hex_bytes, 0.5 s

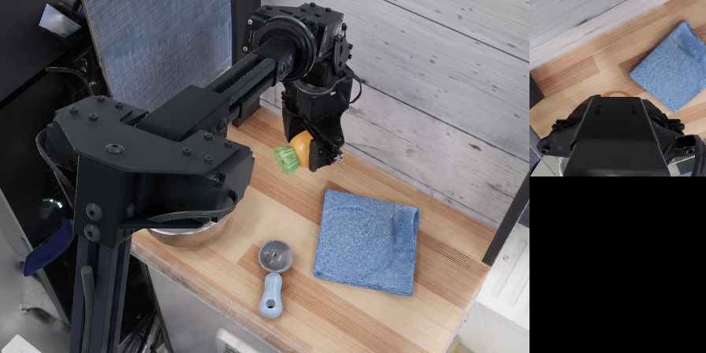R 46 542 447, 0 100 0, 49 0 -87, 37. Camera 625, 0 80 60, 100 0 0

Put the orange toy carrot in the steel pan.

4A670772E7FB7EA5E97F2
